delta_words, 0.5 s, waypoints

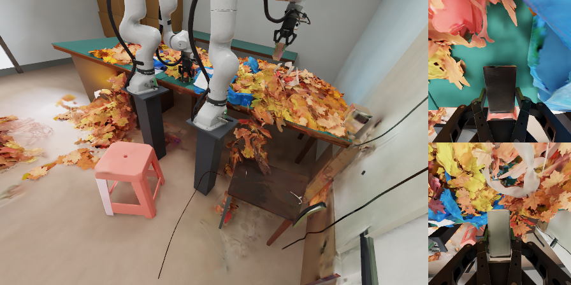R 450 176 1183, -7 99 -9, 84 1 -54, 42. L -176 520 1375, -2 100 -4, 91 0 -42, 66. Camera 832, 8 65 75, 99 -12 0

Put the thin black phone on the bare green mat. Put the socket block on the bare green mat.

R left 2 up 3 away 20 tipnear 1 ccw 1 close 40 L right 11 up 1 away 9 tipaway 2 ccw 1 tipright 1 close 40
